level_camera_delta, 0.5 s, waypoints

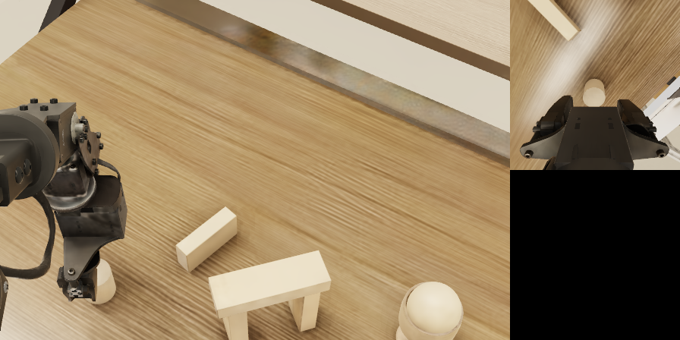R -136 522 318, -1 100 1, 1 1 -100, 50. Camera 576, 0 79 62, 100 0 0

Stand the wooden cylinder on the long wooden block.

R498531499499500500501
